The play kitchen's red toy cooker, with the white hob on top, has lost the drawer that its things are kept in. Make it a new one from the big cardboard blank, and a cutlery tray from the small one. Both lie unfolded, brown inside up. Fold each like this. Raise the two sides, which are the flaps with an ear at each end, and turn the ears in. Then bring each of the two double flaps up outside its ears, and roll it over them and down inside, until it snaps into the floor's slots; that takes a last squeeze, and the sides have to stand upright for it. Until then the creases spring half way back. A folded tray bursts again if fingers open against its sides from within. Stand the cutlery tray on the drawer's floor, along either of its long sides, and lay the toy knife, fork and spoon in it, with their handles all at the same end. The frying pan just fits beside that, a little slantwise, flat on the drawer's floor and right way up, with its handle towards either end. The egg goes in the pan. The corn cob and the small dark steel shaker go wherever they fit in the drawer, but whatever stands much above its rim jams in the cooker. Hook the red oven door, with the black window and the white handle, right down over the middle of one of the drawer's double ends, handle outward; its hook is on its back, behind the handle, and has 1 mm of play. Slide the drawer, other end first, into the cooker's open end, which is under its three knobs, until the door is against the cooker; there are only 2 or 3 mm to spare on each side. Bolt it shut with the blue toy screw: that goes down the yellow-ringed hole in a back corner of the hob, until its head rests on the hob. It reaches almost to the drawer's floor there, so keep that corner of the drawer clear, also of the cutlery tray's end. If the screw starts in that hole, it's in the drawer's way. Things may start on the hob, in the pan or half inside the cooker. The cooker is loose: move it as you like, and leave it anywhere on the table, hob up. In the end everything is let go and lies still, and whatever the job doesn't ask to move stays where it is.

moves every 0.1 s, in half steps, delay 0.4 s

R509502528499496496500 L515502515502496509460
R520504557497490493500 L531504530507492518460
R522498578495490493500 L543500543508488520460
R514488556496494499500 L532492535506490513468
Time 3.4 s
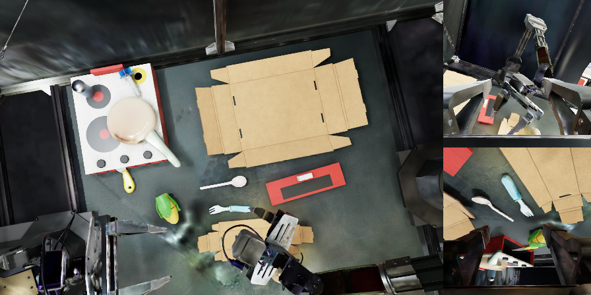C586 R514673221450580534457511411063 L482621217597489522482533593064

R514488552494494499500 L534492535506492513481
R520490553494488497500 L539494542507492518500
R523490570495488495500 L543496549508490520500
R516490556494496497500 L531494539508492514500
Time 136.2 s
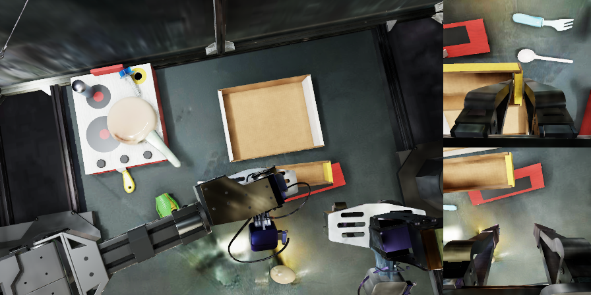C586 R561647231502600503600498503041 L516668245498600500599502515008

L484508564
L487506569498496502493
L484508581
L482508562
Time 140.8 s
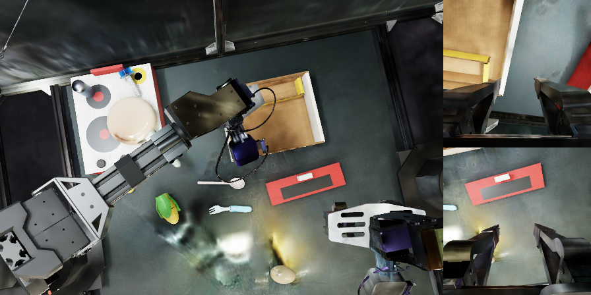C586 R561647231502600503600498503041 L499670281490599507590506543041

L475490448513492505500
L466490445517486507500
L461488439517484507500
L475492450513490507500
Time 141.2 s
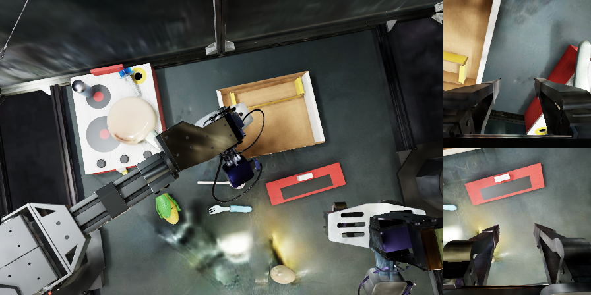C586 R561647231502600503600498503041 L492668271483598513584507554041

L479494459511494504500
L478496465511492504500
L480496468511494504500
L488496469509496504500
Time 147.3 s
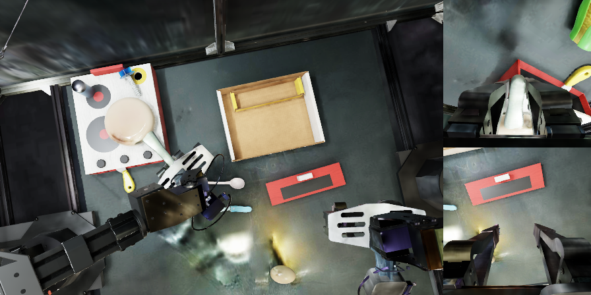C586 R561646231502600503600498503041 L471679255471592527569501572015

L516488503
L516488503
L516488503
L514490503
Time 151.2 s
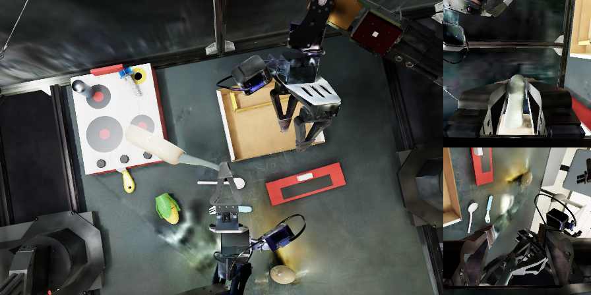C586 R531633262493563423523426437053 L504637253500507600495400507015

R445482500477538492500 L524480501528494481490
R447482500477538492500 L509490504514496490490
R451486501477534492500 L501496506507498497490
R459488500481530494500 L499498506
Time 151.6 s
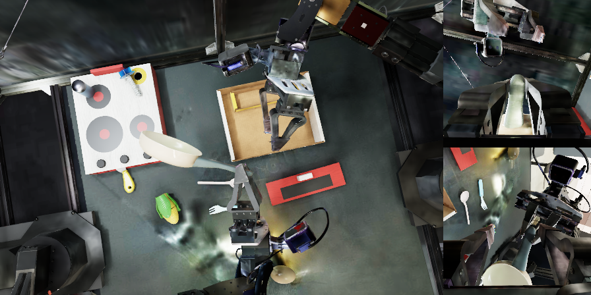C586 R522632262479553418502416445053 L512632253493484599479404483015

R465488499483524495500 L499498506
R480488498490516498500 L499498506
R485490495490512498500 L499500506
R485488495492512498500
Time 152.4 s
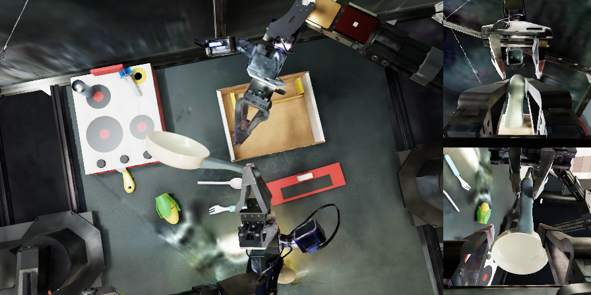C586 R508631263457541419477409466053 L514630253490476597475407474015

R491486494494506501500
R497484493
R499486494
R501486494
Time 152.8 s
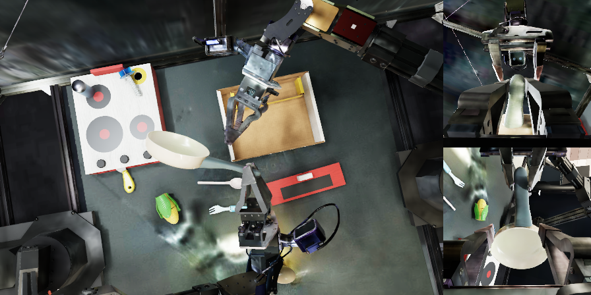C586 R505631263452538421472408472053 L514630253490476596474407474015

R501488494
R501488494
R501488494
R501490496
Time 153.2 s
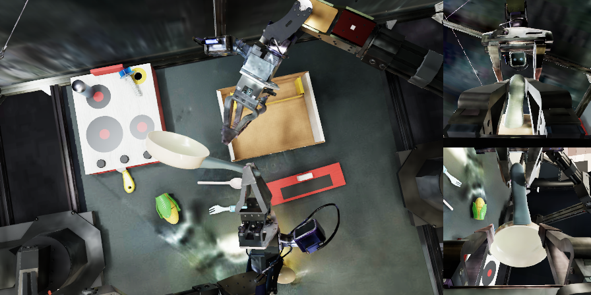C586 R504630263451537421471408474053 L514630253490476596474407474015

R502492498
R502492498
R502490500
R500492500
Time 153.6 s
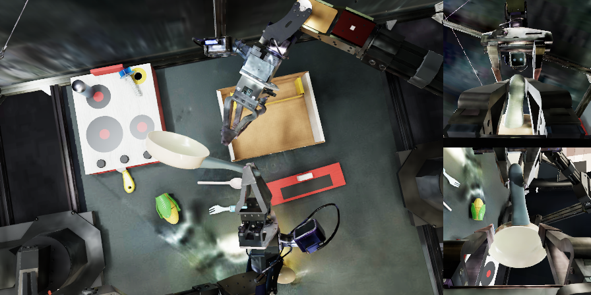C586 R504630262451537421471408475053 L514630253490476596474407474015

R500496500
hold
hold
hold
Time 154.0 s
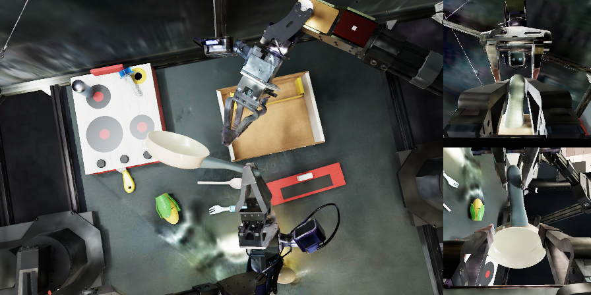C586 R504629262451536421472407475053 L514630253490476596474407474015

hold
R489508484
R481514470502500502500
R479518461
R487514471
R489512482
R490512486
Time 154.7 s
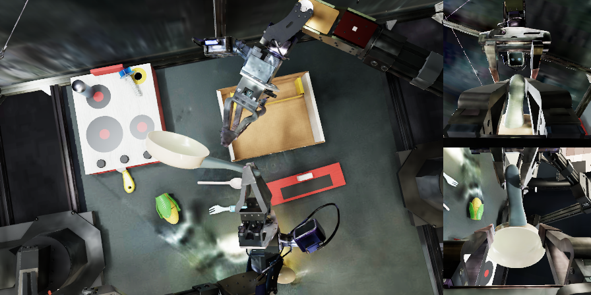C586 R503629261450536421472407475053 L514630253490476596474407474015

R490514486
R491516484
R492516486
R492518488
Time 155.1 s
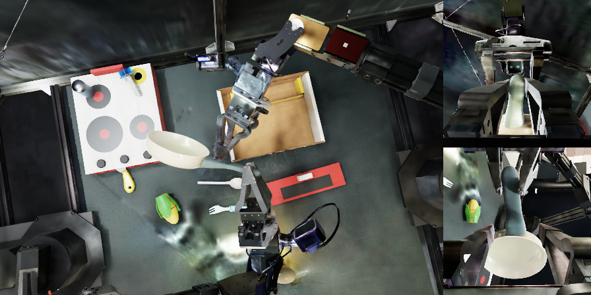C586 R501631256450536421473407474053 L514630253490476596474407474015

R492518490
R492518490
R493520495498500498487
R496520497498500498487
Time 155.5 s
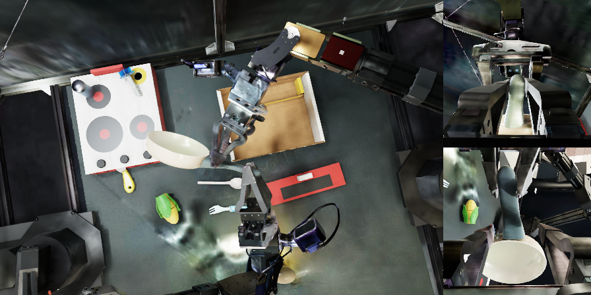C586 R499631253450536421474407474053 L514630253490476596474407474015

R498520502499500496492
R498518500
R498516500
R498514500
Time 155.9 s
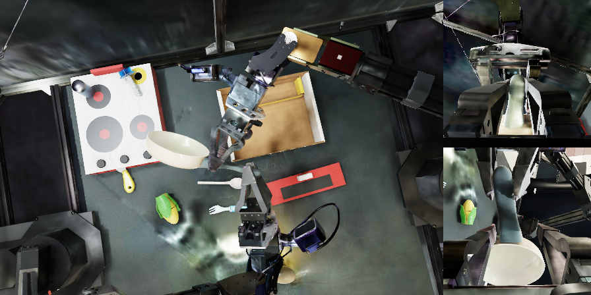C586 R498631252450536421475407473046 L514630253490476596474407474015

R498514500498500498460
R498510500498500498460
R498502500498500500473
R500502500500500500473
R500500500500500500473
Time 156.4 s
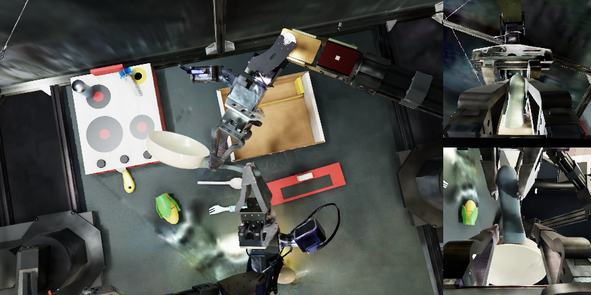C586 R498633252450537421474407473035 L514630253490476596474407474015

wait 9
L502500498500502500527
L500500498500502500527
L500500498500500500521
L496502499500498500505
L496502499
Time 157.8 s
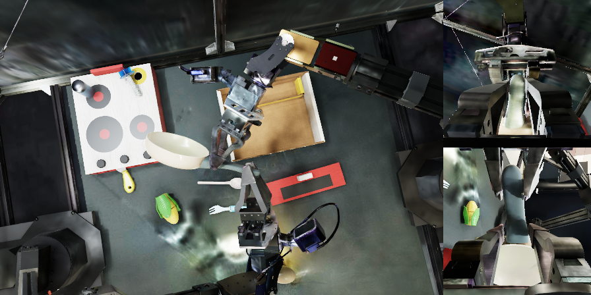C586 R498634252450537421473407474028 L514630253490476596474407474018

hold
hold
hold
hold
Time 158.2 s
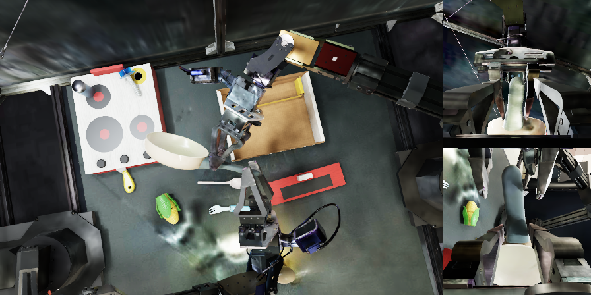C586 R498634252450536421473407474028 L514629253490476596474407474041

L501504486
L504508470
L509514445
L513518423
R520514510515496499490 L496518438492496486494
R543526520529492495490 L477518461485488475494
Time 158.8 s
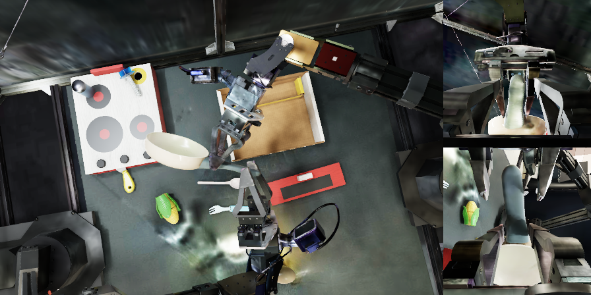C586 R498634252450536421473407474028 L513630252489476596474407474041

R558528527540490495490 L465520483480482468500
R563518533543488498490 L459518490478478465500
R563516533543488498490 L463516493477480463500
R563518531543488498490 L462516497477480463500
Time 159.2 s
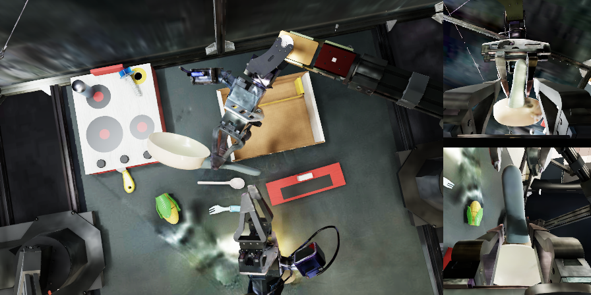C586 R499637252452541422472409469028 L513633242487479597471408476038

R563520531543488498490 L465516501477480463500
R563522533544488496490 L467518504479480463500
R563522534545490497490 L468520510479480463500
R561524534545488497490 L469522512477480461500
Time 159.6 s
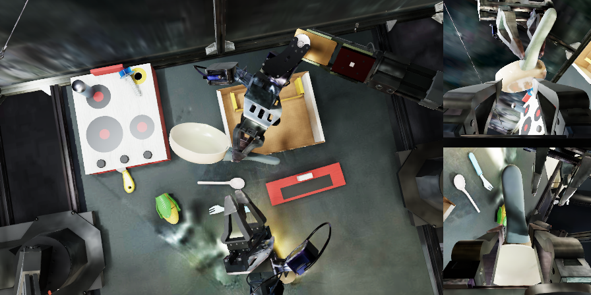C586 R510643257460561431472420446028 L507639240473495596455412483036

R561524532543488498490 L469524512477480463500
R560526528544488496490 L471526513477480463500
R560526526544488496490 L469528512478480465500
R558528525544486496490 L469530512478480465500
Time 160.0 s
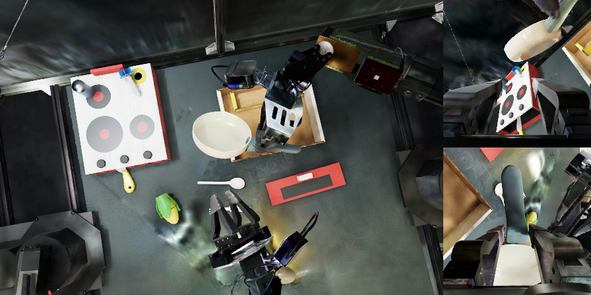C586 R521648262467578446475438426028 L501644240462514592439422487036

R552536526544486496490 L469532512476482467500
R548544526544486496490 L469532512476482467500
R537554519545486497490 L471532515478482465500
R528560516545486497490 L471532513478482465500
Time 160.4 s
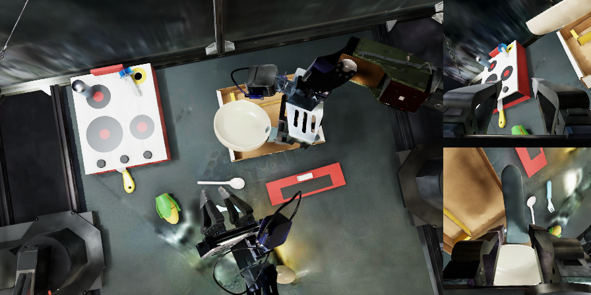C586 R531653268473590466479460411028 L496650241457535583424436488036

R513568507535490499490 L473530513480482468500
R506576503523494498490 L474528509479484472500
R504566503515496499490 L480522508484488479500
R504544503509500498490 L478524508483488474500
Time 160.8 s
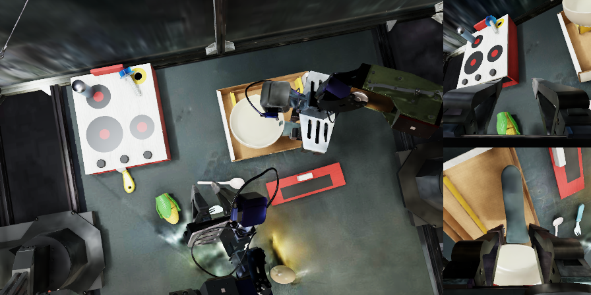C586 R539662272478597488486485402028 L492656243458555572413452486036

R502522500 L476530510481484470500
R502512500 L471534513480482468500
R502510500 L471534513478482467500
R502510498 L480522508486490479500
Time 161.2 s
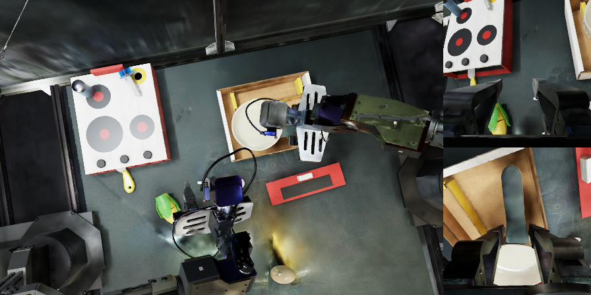C586 R540672273479598501491499400028 L488661245462570561408466481036

R502508498 L482522507487490481500
R500506498 L483524503485490481500
R500504498 L482522507486490479500
L486516508490492486500
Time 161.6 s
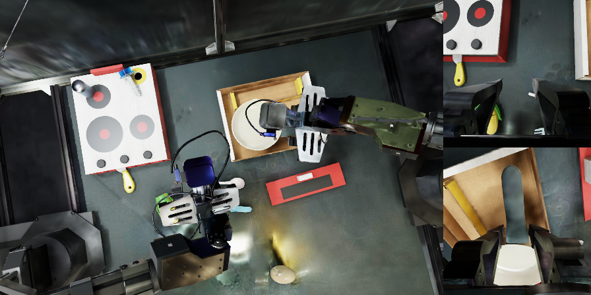C586 R540674273479598502491500400028 L484666247471583548405482474036

L489514504492494490500
L489516502492496490500
L487516504492496488500
L487516506492494488500
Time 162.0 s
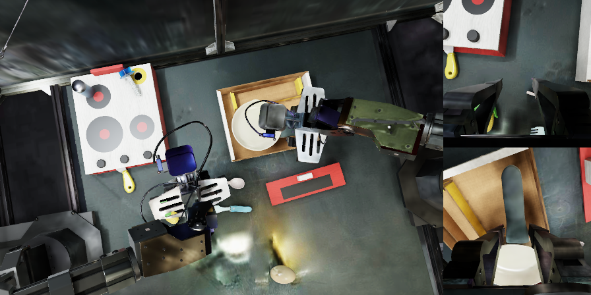C586 R541674273479598502490500400028 L482669247478589540405491469036

L487516506490494488500
L489512504494496491500
L493508503
L496506501
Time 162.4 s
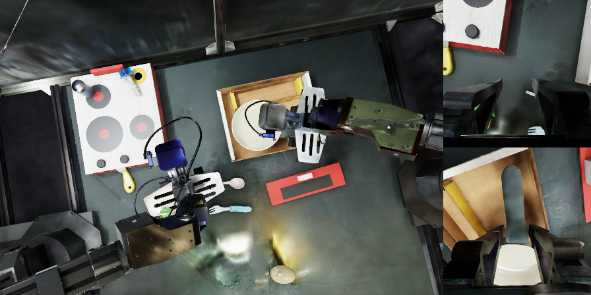C586 R541674273479598502490500400028 L481671248483592535406496465036

L496506499
L496506499
L496504501
L498504502
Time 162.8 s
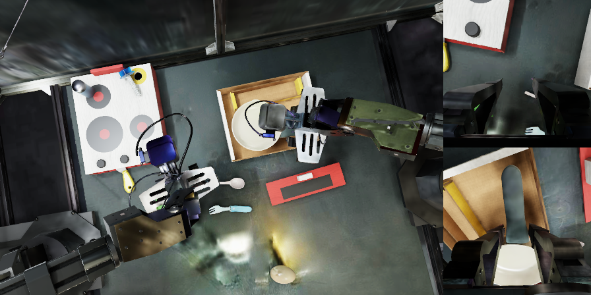C586 R541674273479598502490500400028 L480672248487594532407501462036

hold
hold
hold
R500508500500494502490
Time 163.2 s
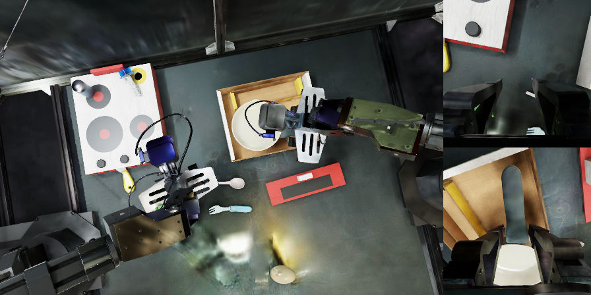C586 R541674273479598502490500400028 L479672248487594532407500462036

R500512500501488504490
R500516500502490502490
R501516504
R504526503
R501534504
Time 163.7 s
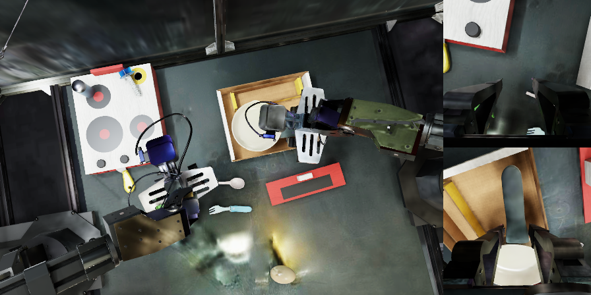C586 R541675272479598502492500400028 L479672248487594532407500463036

R501538504
R501534504
R501528504
R501518504
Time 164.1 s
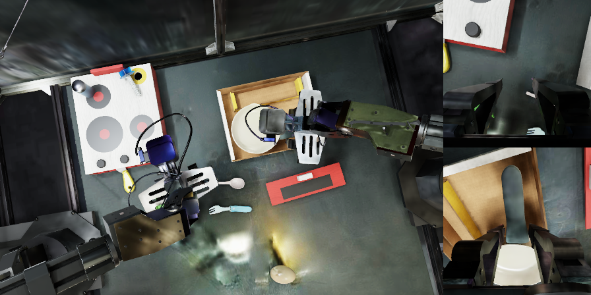C586 R541679272478598502495501400028 L479672248487594532407500463036

R501516504
R501516504
R503518505
R501514504
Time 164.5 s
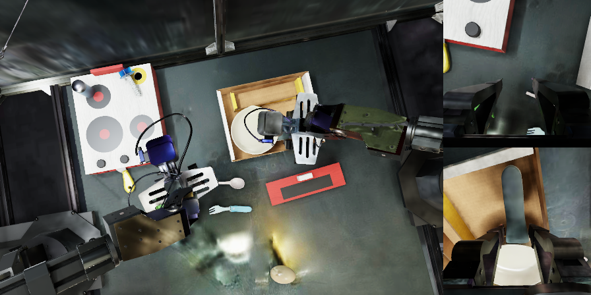C586 R541684272478598502495501400028 L479672248487594532407500463036

R501514504
R501514504
R501510504
R503506505
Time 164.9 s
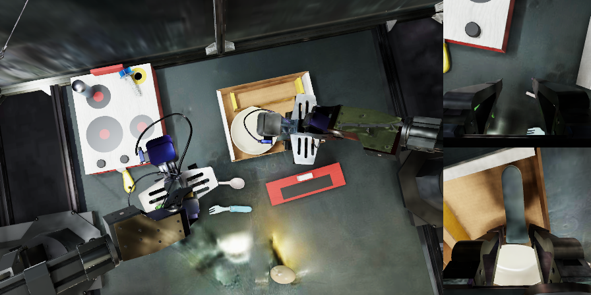C586 R541686272478598502495501400028 L479672248487594532407500463036

R503504505
R503504505
R503504505
R503504505
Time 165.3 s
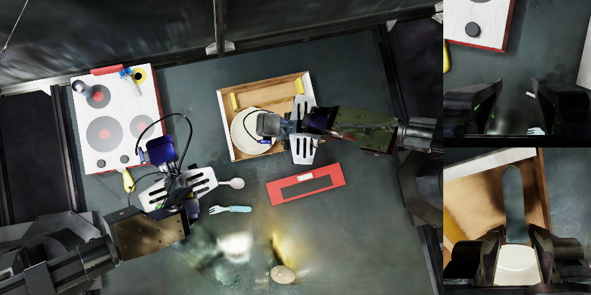C586 R540688272478597502495501400028 L479672248487594532407500463036

R504502503
R504502503
hold
hold
hold
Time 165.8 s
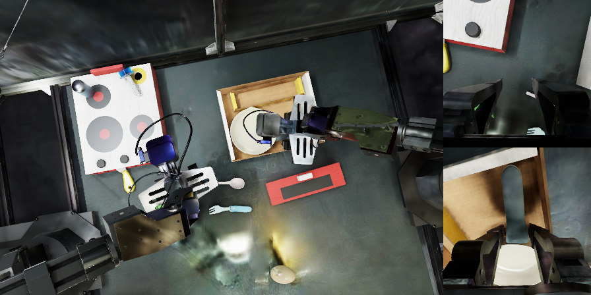C586 R540688272478597502496501400028 L479672248487594532407500463036

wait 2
R502502502500500500514 L471504492
R502502502500500500508 L442508485500502500500
R500500500500500500506 L426508482
R494496497 L422508483
R495496495 L418510482500502500500
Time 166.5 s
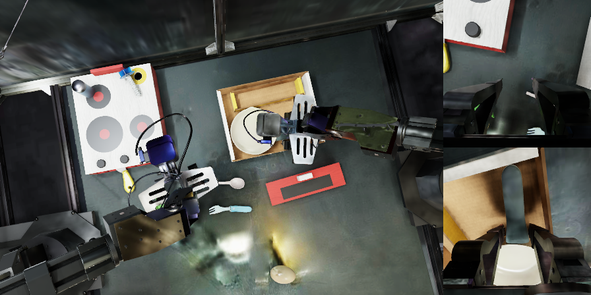C586 R541688272478597502496501400029 L479673248487594532407500463036

R495496495 L419510484
R494488497 L418514484
R494480497 L418516484
R494472499 L419518484
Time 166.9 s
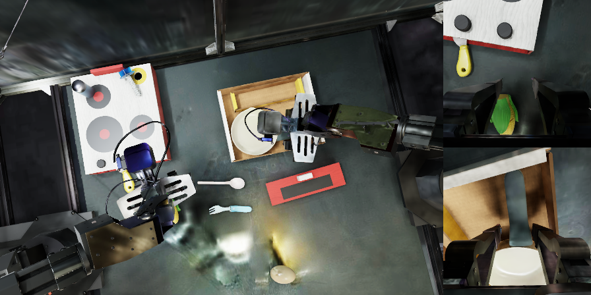C586 R541689273478598502495501400036 L467675245487594532407499464036

R492450498 L431538499
R490432500 L442554515
R489430502 L455558522
R495440475502500498500 L470548517
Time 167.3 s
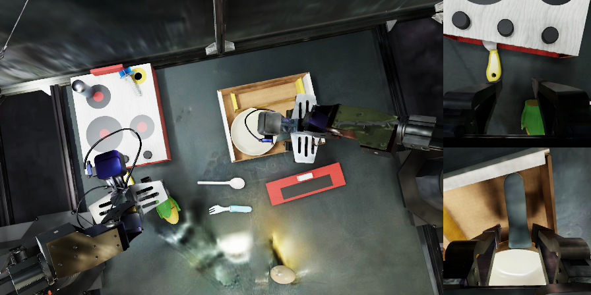C586 R542689273480598501495500400036 L453677242488594532406500465036

R502450445502500492500 L482540511
R502458437502498490500 L490532508
R505468432500496490490 L491524506
R509480431500498490490 L491520504
